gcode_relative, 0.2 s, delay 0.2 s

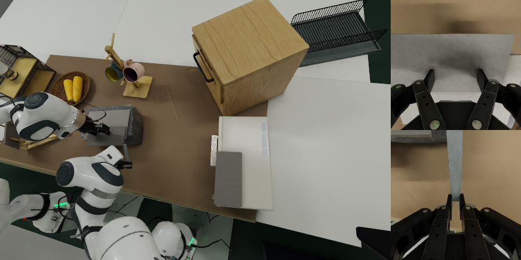R 301 -122 122, 23 5 -97, 17 -98 -1, 14. L 422 50 137, 0 -1 -100, -18 98 -1, 71. Camera 255 -583 921, 30 20 -93, 20 -97 -15

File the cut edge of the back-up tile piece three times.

T1 G91 G1 X-3.7 Y21.7 Z-1.6 A-0.2 B0.6 C0.1 S0.0
T2 G91 G1 X0.0 Y0.0 Z0.0 A0.0 B0.0 C0.0 S70.4
